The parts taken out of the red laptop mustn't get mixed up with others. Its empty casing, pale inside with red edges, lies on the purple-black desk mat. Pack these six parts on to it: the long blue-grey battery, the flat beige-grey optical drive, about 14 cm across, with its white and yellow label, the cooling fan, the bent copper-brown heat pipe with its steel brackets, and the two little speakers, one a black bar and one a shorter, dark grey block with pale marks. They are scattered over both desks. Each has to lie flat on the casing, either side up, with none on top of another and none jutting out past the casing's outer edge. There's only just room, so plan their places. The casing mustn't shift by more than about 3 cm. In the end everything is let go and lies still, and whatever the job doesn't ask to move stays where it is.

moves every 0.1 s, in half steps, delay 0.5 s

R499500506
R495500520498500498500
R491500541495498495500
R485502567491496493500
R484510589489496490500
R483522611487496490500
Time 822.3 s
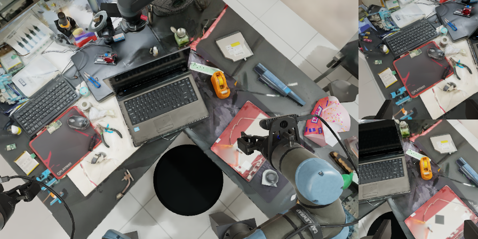C578 R553708283489586549598502519088 L385710249489587547598501522088

R487536631485496490500
R490552650483494490500
R497572663481492489500
R505596672479492489500
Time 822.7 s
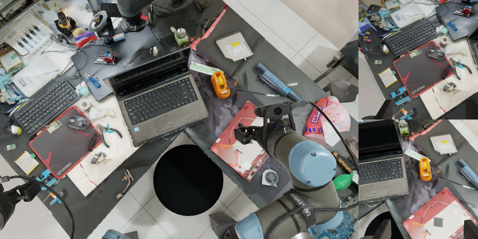C578 R551708291491589546598499520088 L385710249489587547598501522088

R517622676479492491500
R527646675479492491500
R540666667479492493500
R550682656476492495500
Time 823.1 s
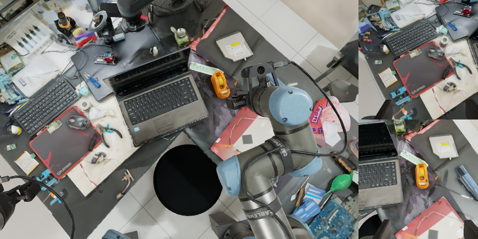C578 R549716315496593537597495524088 L385710249489587547598501522088

R560692639478494497500
R565698620480494499500
R568694598482494500500
R564686577482494502500
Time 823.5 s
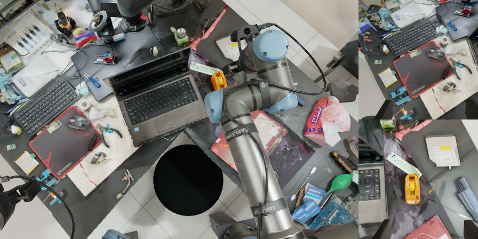C578 R552738346500597524595493530088 L385710249489587547598501522088

R559668558486494500500
R551642541488496500500
R541608526492498501500
R526566516
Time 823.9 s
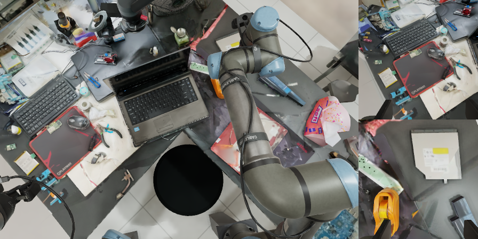C578 R562773370501599510594495535088 L385710249489587547598501522088

R511532506
R504506503
hold
hold
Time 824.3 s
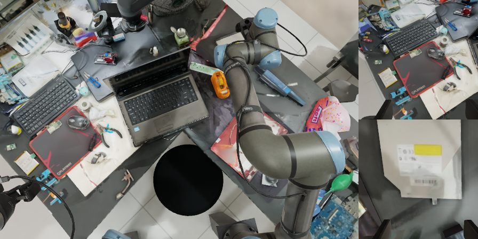C578 R572801380501600502592499538088 L385710249489587547598501522088

hold
hold
R502504502500500500460
R502510502500498500460
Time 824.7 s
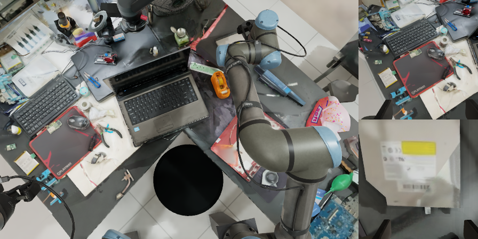C578 R574807382500600500592500538088 L385710249489587547598501522088

R503512504500498500460
R502510502500500500460
R502510500498500500462
R500510500500500500474
R500512500500500500487
R500510500
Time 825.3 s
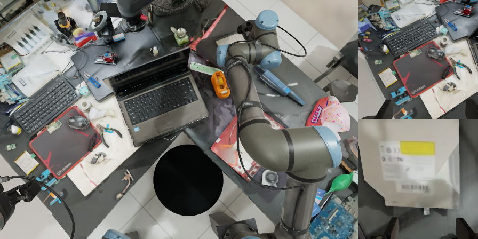C578 R575808382500600500592500539065 L385710249489587547598501522088

R500508500
R500510498
R500510498
R500510498
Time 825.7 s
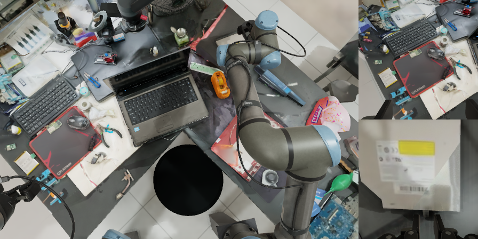C578 R575810382500600500592500539020 L385710249489587547598501522088

R500508498
R500506500
R500504502
R497504506
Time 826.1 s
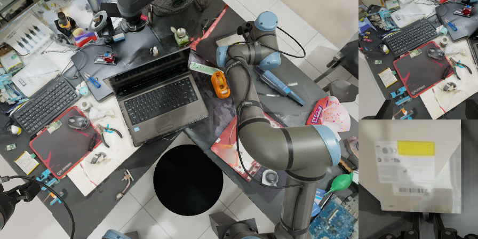C578 R575811382500600500592500538020 L385710249489587547598501522088

R497502506
R497502506
R497502504
R496502503
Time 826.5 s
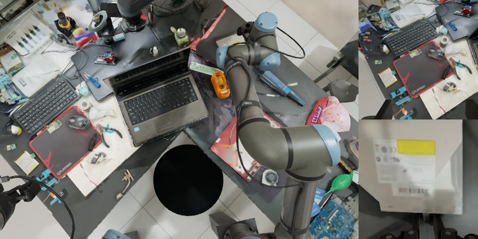C578 R575812382500600500592500538020 L385710249489587547598501522088

R496502501
hold
hold
hold
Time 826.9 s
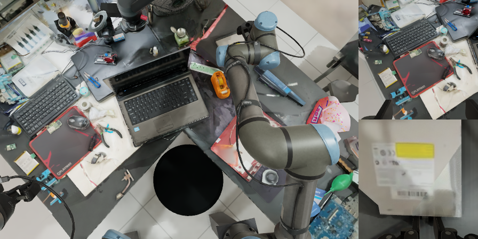C578 R575812383500600500592500538020 L385710249489587547598501522088

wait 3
R500500500500500500480
R500500500500500500480
R500500500500500500480
R500500500500500500492
R500500500500500500492
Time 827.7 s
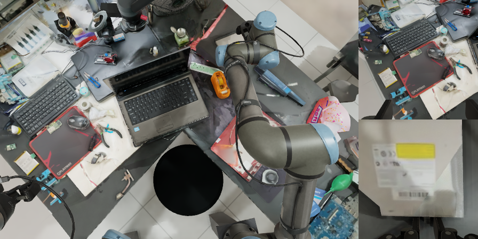C578 R574812384500600500592500538020 L385710249489587547598501522087

R500500500500500500492
hold
hold
hold
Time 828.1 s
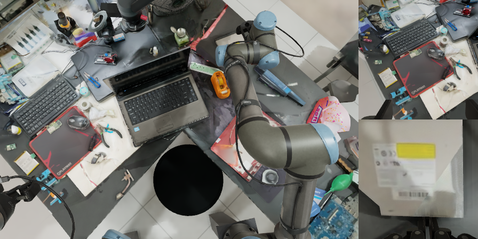C578 R574812384500600500592500538009 L385710249489587547598501522087

hold
R500488500
R500476500
R500466500
R502458502
R502458502
R500470502
R500482502
R500492502
R500492502
R500492502
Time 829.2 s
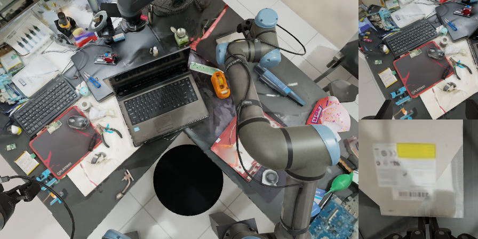C578 R574807383500600500592500538009 L385710249489587547598501522087

R500494500
R500496500
hold
hold
hold
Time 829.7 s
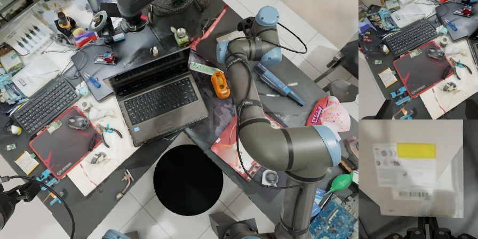C578 R574805383500600500592500538009 L385710249489587547598501522087

R509494491
R531482464500494500492
R563466424500490500492
R590454381500484500492
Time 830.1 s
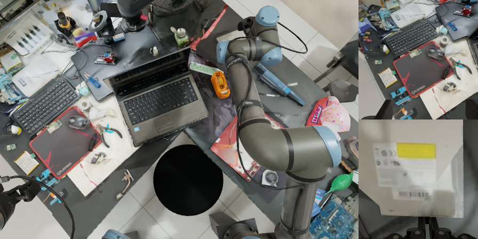C578 R574805384500600500592500538009 L385710249489587547598501522087

R603450350500484500492
R603454328500482500492
R592464321500482500492
R577474329500484500492
R557484356500486500492
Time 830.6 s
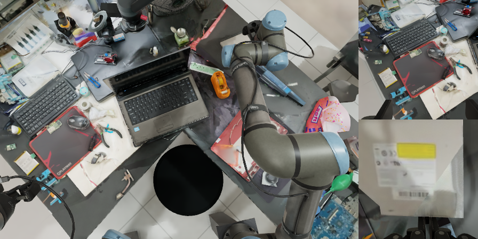C578 R581801375500600500591500542009 L385710249489587547598501522087

R535492406500492500492
R516498458
R505500491
hold
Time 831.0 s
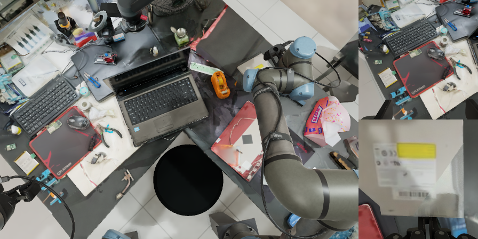C578 R598793345500600500585500552009 L385710249489587547598501522087

hold
hold
R496508483500496500492
R483524443500488500492
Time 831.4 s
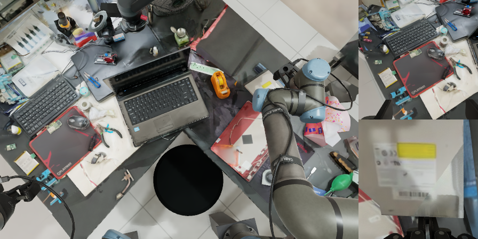C578 R604791329500600500583500556009 L385710249489587547598501522087

R466546391500476500492
R459556355500470500492
R461556354500470500492
R474538394500478500492
R487520448500488500492
R496504487
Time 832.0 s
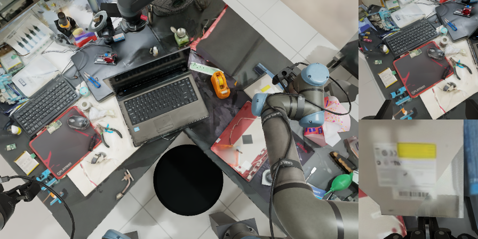C578 R603794323500600500580500560009 L385710249489587547598501522087

hold
hold
hold
R500506500
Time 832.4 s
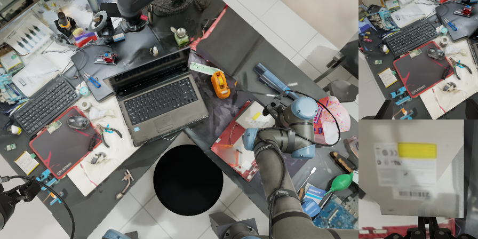C578 R597803300500600500570500572009 L385710249489587547598501522087

R500510500
R500514500
R500514498
R500512498
R500512498
R500510500
R500510500
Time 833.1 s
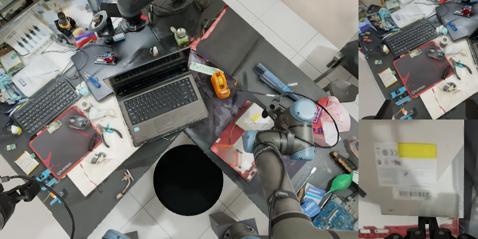C578 R596804300500600500569500573009 L385710249489587547598501522087

R500510500
R500508500
R500508498
R500508498
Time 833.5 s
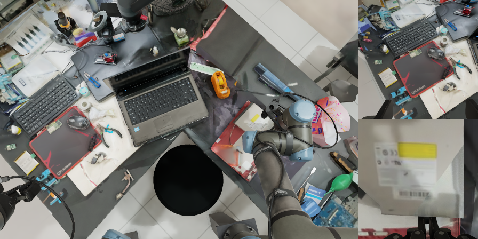C578 R596806300500600500569500573009 L385710249489587547598501522087

R500510498
R500510498500498500492
R500508498
R500508498
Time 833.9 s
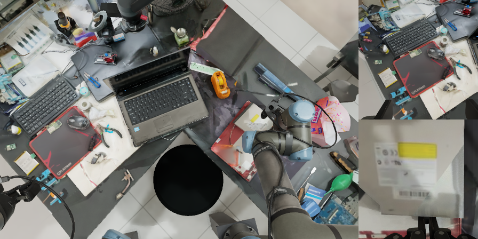C578 R596807300500600500569500573009 L385710249489587547598501522087

R500508500
R500508500
R500508500
R500506498
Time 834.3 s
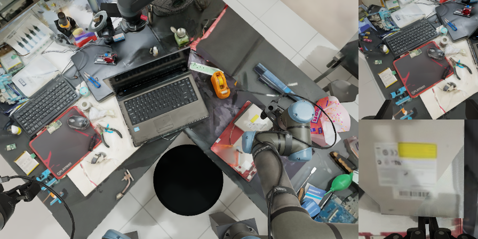C578 R596808300500600500568500573009 L385710249489587547598501522087

R500504498
hold
hold
hold
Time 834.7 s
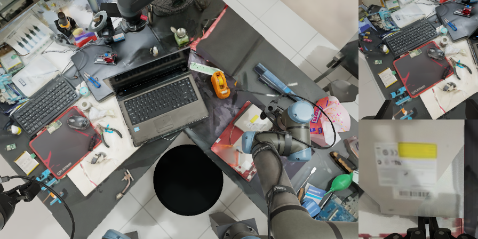C578 R596809300500600500568500573009 L385710249489587547598501522087

R500500500500500500514
R502500498500500500508
R502500498500500500508
hold
R500488498
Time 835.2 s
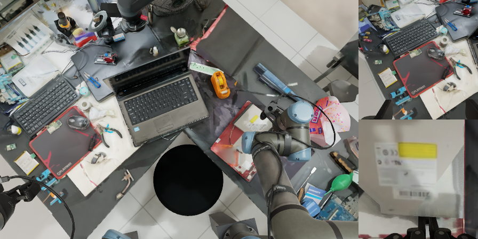C578 R596809300500600500568500573009 L385710249489587547598501522087

R500476498
R500466500
R502464502
R502464502
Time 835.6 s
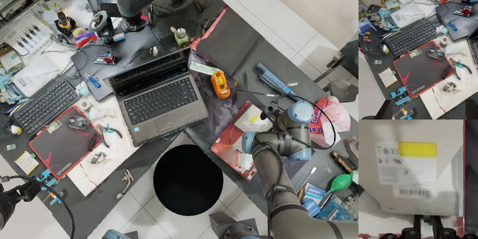C578 R597809300500600500568500573017 L385710249489587547598501522087

R500476502
R500488502
hold
hold
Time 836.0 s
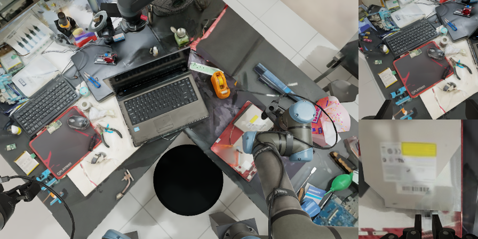C578 R597806299500600500568500573016 L385710249489587547598501522087

R502496514
R508494549
R513492599500502500500
R520496640
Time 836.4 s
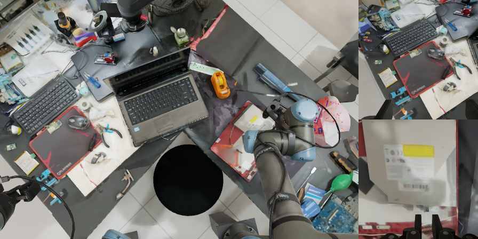C578 R597802299500600500568500573016 L385710249489587547598501522087

R524500667498504500500
R529508675498504500500
R530516667498506500500
R529522645
R523522614500504500500
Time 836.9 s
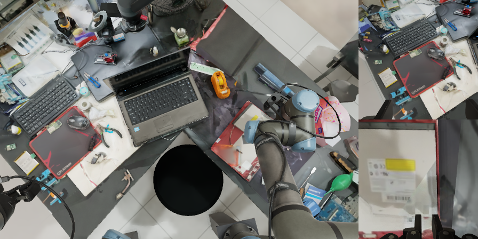C578 R598801311500600500569500573016 L385710249489587547598501522087

R515518571
R508510531
R503506506
hold
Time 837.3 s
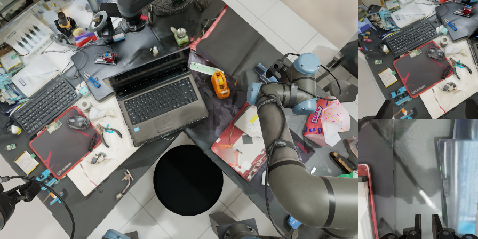C578 R603802341500600500570500571016 L385710249489587547598501522087

hold
hold
hold
hold
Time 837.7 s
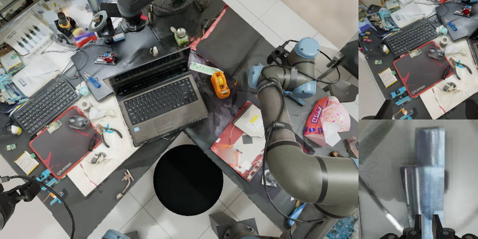C578 R605804354500600500571500570016 L385710249489587547598501522087

hold
R500502500500500500540
R500502500500498500540
R500502500500498500540
R500502500500498500539
R500506500500500500528
R500510500500500500516
R500512498
